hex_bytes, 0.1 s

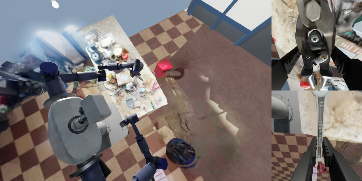R -65 1070 -30, 0 100 0, 83 0 55, 10. L 11 1019 452, -1 100 6, -74 3 -67, 50. Camera 1144, 1 97 25, 100 -1 0

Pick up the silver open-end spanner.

800800800800800800FFF83189D7887F87F871EE4C
